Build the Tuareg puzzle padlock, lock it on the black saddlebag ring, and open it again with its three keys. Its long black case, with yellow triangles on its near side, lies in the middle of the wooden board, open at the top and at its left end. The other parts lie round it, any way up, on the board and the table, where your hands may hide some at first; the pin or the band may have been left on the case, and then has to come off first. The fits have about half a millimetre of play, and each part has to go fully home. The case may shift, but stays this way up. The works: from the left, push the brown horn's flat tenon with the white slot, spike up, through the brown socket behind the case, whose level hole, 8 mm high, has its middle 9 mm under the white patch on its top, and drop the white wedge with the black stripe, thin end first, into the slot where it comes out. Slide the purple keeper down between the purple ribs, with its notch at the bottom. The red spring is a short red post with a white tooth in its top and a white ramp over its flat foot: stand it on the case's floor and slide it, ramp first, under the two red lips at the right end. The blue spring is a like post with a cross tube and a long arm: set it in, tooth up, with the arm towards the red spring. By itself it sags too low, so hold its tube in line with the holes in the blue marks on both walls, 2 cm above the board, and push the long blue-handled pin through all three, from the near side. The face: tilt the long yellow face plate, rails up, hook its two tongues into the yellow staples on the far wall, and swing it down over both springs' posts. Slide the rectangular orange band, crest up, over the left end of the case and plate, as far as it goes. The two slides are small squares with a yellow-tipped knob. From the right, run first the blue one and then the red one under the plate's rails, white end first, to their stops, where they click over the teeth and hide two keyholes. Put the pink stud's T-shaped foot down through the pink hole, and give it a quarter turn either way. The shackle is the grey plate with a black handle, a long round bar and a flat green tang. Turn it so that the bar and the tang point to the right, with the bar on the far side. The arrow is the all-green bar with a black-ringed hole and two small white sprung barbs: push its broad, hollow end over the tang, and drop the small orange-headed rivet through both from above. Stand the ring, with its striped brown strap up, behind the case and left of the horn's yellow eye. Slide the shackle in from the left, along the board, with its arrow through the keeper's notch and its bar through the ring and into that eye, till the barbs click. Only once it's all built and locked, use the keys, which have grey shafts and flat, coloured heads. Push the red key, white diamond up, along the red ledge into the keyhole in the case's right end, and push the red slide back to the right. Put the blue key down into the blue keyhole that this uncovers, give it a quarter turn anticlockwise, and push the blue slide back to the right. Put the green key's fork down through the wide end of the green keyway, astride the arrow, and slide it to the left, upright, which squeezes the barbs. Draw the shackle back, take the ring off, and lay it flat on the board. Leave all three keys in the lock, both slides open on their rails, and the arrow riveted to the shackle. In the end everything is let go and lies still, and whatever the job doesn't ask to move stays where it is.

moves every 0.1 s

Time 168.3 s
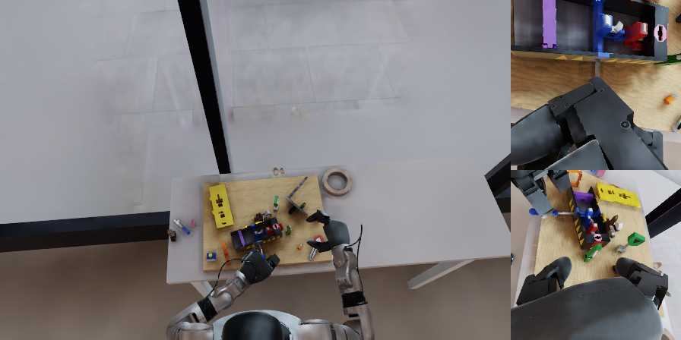C561 R539756335425559529499455589055e563748261 L502783318525589537588463529011e444759267

R505502496
R503502496
R502503496
R502503496
R501503497
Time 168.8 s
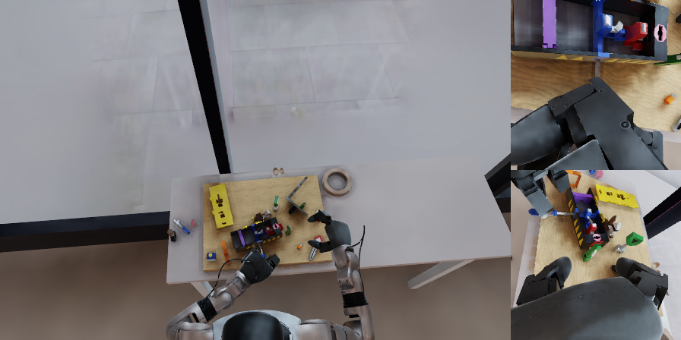C561 R539756334424558529500455589055e563748261 L502783318525589537588463529011e444759267

R501503497
R501502497
R501501498
hold
hold
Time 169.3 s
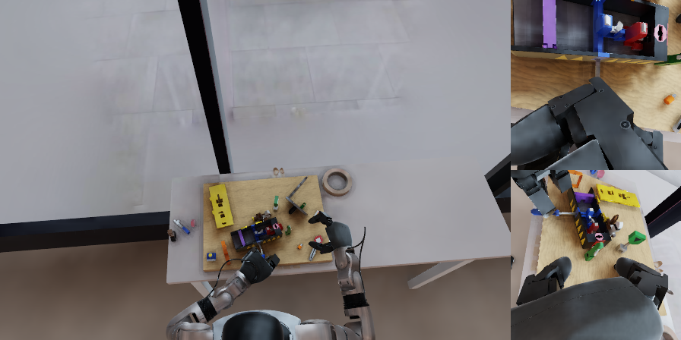C561 R540757334424558529500456590055e563748260 L502783318525589537588463529011e444759267

hold
L500500503
L499500506
L498500508
L498500506
L499500503
hold
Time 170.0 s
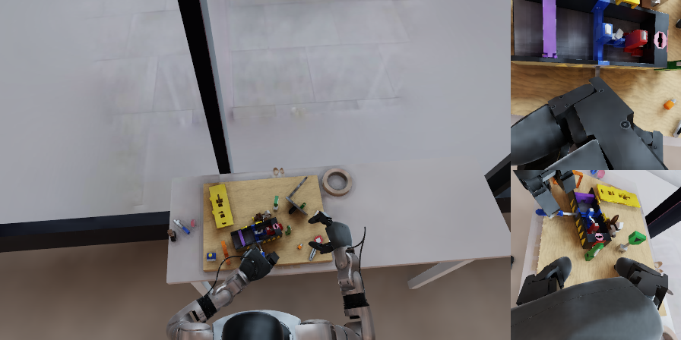C561 R540757334424558529500456590055e563748260 L502783320525590537588463530011e444758269

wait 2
L499500504
L498499506
L498499508
L499500505
L499500503
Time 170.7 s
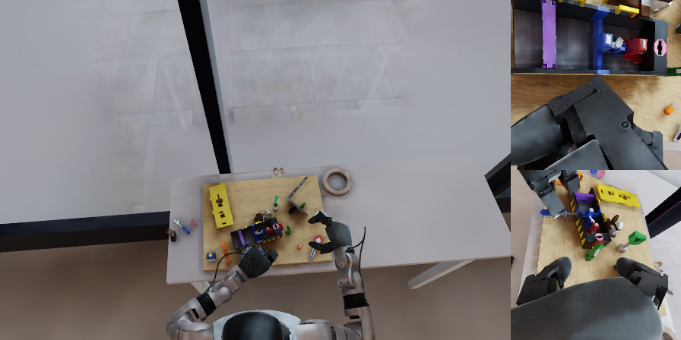C561 R540757334424558529500456590055e563748260 L501783322525590537588463529011e444758270

hold
hold
hold
L499499504
L499499506
L498500508
